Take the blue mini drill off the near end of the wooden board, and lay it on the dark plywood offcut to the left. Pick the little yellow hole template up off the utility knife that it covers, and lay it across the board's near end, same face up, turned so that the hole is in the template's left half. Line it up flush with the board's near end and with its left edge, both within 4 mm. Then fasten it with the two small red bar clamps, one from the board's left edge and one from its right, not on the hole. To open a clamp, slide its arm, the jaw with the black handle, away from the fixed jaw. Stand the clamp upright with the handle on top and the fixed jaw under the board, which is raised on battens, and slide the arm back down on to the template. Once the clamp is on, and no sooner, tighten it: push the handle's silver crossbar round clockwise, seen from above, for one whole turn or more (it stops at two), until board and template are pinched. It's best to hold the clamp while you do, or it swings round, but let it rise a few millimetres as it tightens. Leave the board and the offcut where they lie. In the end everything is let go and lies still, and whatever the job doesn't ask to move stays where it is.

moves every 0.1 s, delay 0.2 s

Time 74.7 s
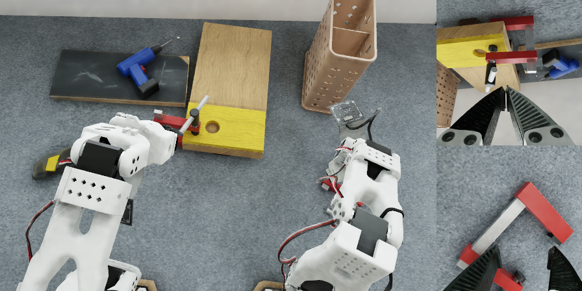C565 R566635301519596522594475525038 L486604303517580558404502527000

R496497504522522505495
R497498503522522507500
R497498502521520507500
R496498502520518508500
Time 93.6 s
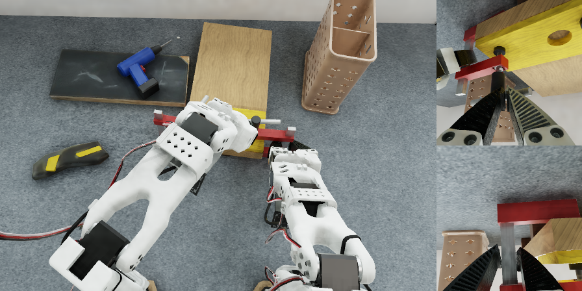C565 R531629312507568573400503506012 L515612311536580549418502558000

L501503516499497501500
L506502514499499500500
L509502512499501501500
L513503507499503501500
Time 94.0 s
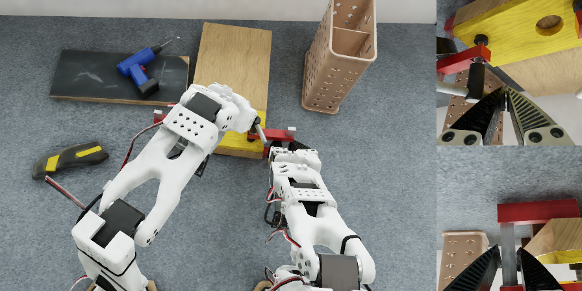C565 R531629312507568573400503506012 L515613318533580550415502553000

L515504503499503501500
L517504499499505501500
L519504494498506501500
L517504490498506501500
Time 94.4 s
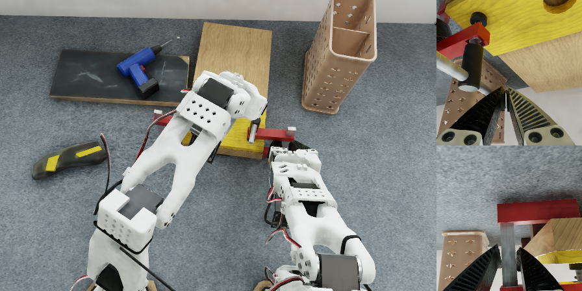C565 R531629312507568573400503506012 L519613322534580550417502555000

L515505488498507502500
L507506491498504502500
L501505496
L496499497
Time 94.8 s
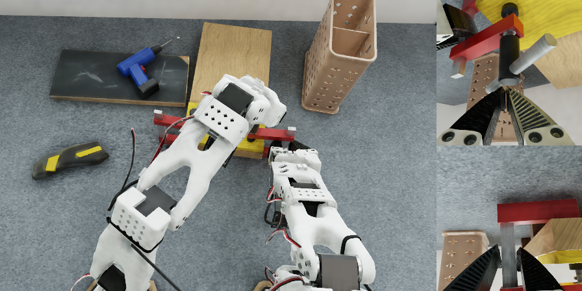C565 R531629312507568573400503506012 L525612319538579547421501561000

L493495496498499501500
L493493496
L493495497
L494497497
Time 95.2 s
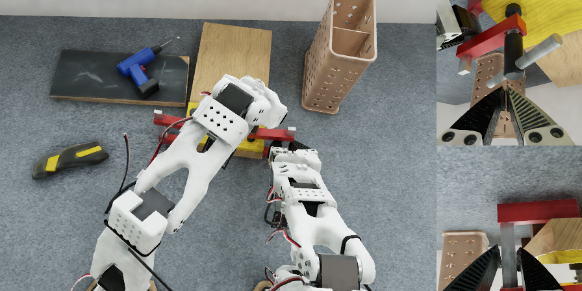C565 R531629312507568573400503506012 L525610318538580547421501562000

L495497497
L495497497
L495496497
L495497497
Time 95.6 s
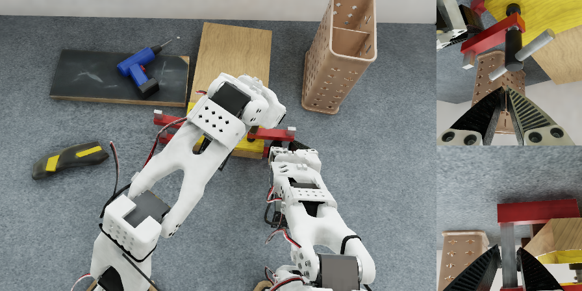C565 R531629312507568573400503506012 L523608316538580547421501562000

L497500499
L497503499
L498503500
L498503500
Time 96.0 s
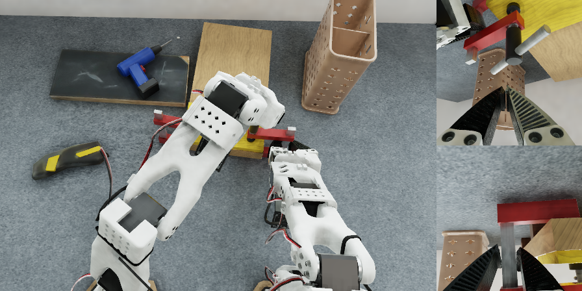C565 R531629312507568573400503506012 L523606315538580547421501562000

L498503500
L498503500
hold
hold
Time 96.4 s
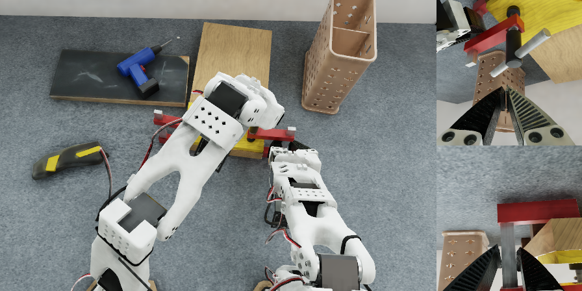C565 R531629312507568573400503506012 L523606315538580546421501562000

hold
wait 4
R500500500501500501505 L497495495
L494491491
R500499501500500500514 L485487485500499499514
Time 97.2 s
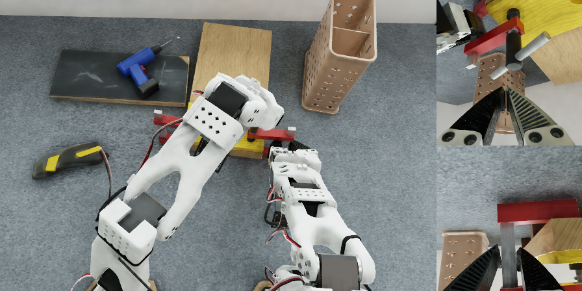C565 R531629312507568573400503506012 L522606315537581546421501562000

R500499501500500500509 L476487481499497500508
R500500500500500500506 L481490487500497500506
R502500496500501500500 L477495491499494500515
R504499493500503500500 L469496491499491500517
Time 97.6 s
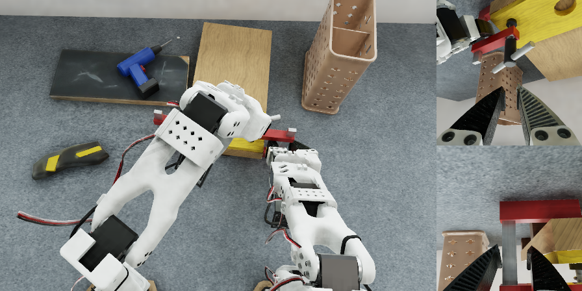C565 R531629312507568573400503506021 L516601309537580547421501561008

R504499493 L474497493499493500512
R503494487500503500500 L483499495499495500509
R504490479499503500500 L485498496499495500507
R504492487 L490499498499496500505
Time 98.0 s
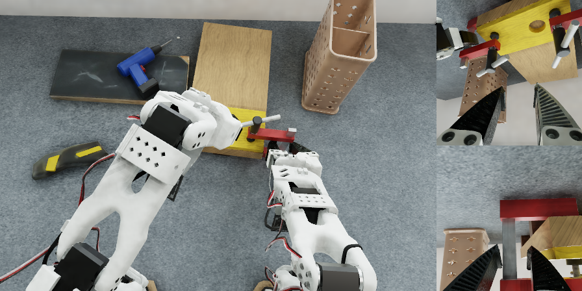C565 R531628310507567574400503506021 L507599306533580550416502554025

R509491496502505500511 L496500499
R514491498500508500511
R514489499501508500508
R512490500502506500500
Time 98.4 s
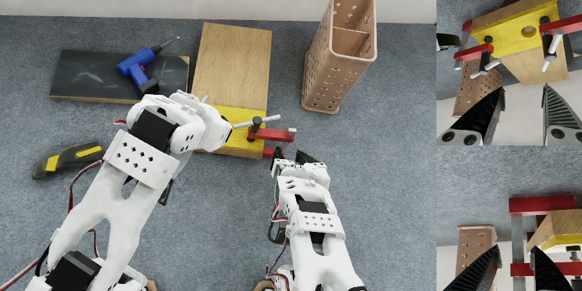C565 R533625305510568573401503511026 L504599305531581550414502551030

R510492501502505500500
R508493501501504500500
R507494500501504500500
R508493500501504500500
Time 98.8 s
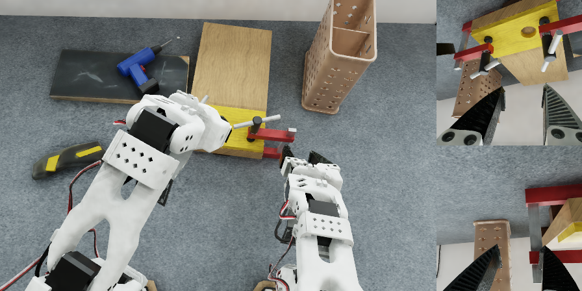C565 R537622305516568572402503519031 L504599305531581550414502551030

R508494500500504500500
R507494501501504500500
R505496500
R503498500
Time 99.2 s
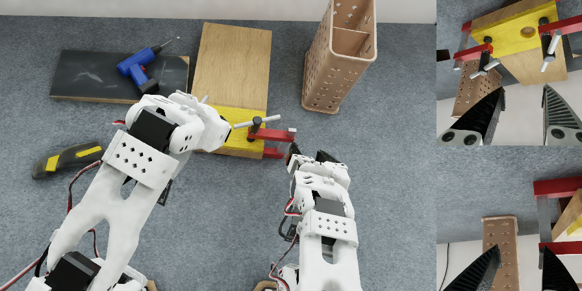C565 R540620305519567571403503523031 L504599305531581550414502551030

R502499500
R502499500
R502499500
R502499500
hold
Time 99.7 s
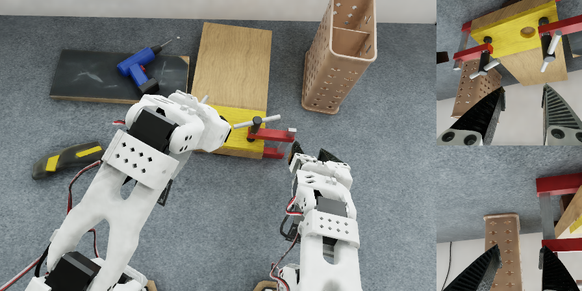C565 R540620305519567572403503524031 L504599305531581550414502551030

hold
hold
hold
hold
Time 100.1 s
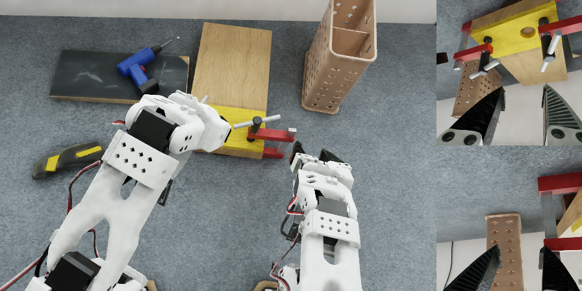C565 R541619305520567572403503524031 L504599305531581550414502551030

hold
hold
hold
hold
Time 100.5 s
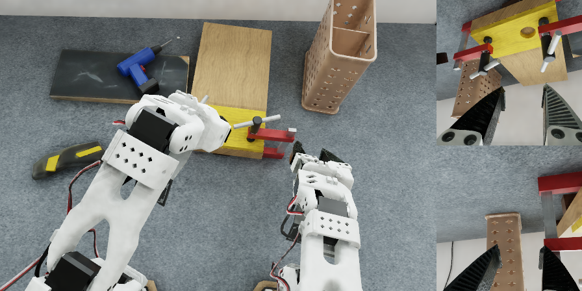C565 R541619305520567572403503525031 L504599305531581550414502551030

hold
hold
hold
hold
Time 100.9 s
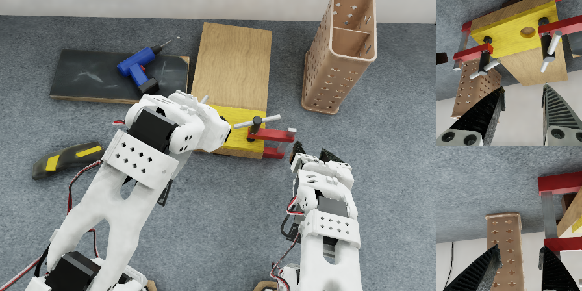C565 R541619305520567571403503525031 L504599305531581550414502551030

hold
hold
hold
hold
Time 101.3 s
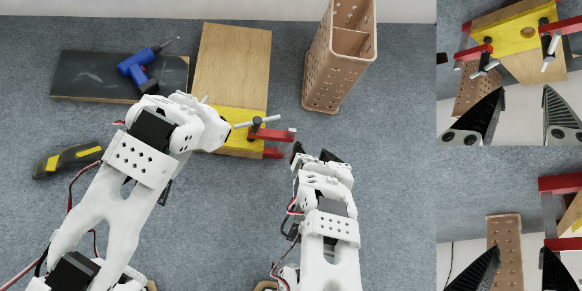C565 R541619305520567571403503525031 L504599305531581550414502551030

done
